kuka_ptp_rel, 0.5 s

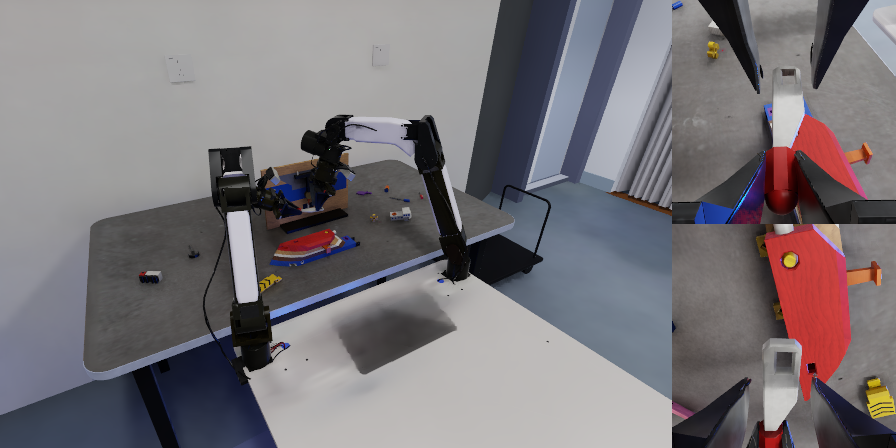R joints 39 110 109 -72 -8 141, 324 -17 161, 9 26 -96, -98 21 -3, 30. L joints -18 113 90 -55 61 81, 341 38 146, -19 -86 -48, -97 23 -3, 15. Camera -577 430 666, 75 -43 -49, -50 -87 0

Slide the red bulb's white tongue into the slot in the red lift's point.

R: PTP_REL {A1 -1.85, A2 -1.02, A3 5.80, A4 -6.81, A5 -0.73, A6 -4.00}
R: GRIP(70.8)
L: PTP_REL {A1 8.61, A2 -1.59, A3 -5.45, A4 -3.62, A5 -0.49, A6 7.89}
L: GRIP(0.0)
